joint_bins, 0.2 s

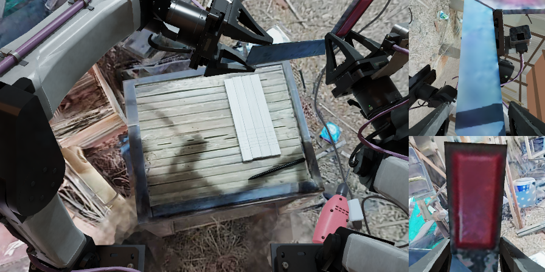R joints -17 77 17 65 -40 23, 353 -226 237, 92 39 7, 39 -86 -34, 41. L joints -23 107 90 -49 73 -43, 303 -76 270, -27 -93 -26, 22 -32 92, 52. Camera 2 -2 698, 36 1 -93, -1 -100 -1

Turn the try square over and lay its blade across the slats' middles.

128 128 128 128 128 128 0 128 128 128 127 128 128 32
